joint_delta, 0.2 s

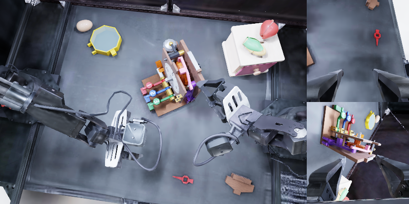R joints 21 -24 41 -55 54 -9, 27 -127 225, 48 62 -62, 32 53 78, 67. L joints -18 2 32 21 16 -40, -125 28 118, -12 -65 -75, -99 -1 16, 50. Camera -128 -18 718, 23 4 -97, 13 -99 -1

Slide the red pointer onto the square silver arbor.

R500500500500500500501 L462551434476552532502
